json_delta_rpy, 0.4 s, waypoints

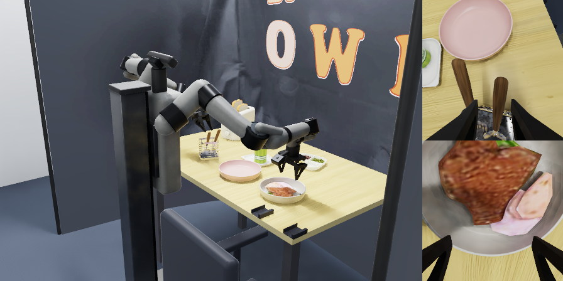R 476 -284 92, -1 7 -100, -11 99 7, 80. L 396 205 172, -2 -67 -74, -98 16 -12, 33. Base. Camera -733 -1448 843, 54 77 -34, 82 -57 0

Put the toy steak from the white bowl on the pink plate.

{"right": {"position": {"x": 4.2, "y": -2.8, "z": -34.1}, "rotation": {"roll": 0.0, "pitch": -0.1, "yaw": 0.1}, "grip": 0.88}, "left": {"position": {"x": -0.4, "y": 12.6, "z": 31.2}, "rotation": {"roll": 0.3, "pitch": 0.2, "yaw": -0.1}, "grip": 0.38}}
